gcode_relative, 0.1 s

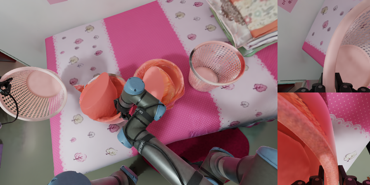R 449 94 252, -13 44 -89, -90 -42 -8, 25. L 698 558 494, 73 1 -69, -58 -52 -63, 16. Camera 286 -77 988, 34 5 -94, -21 -97 -12

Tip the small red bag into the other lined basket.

T1 G91 G1 X0.0 Y0.0 Z0.0 A0.0 B0.0 C0.0 S25.4
T2 G91 G1 X-4.3 Y5.9 Z-25.5 A-2.3 B4.4 C-0.2 S0.4
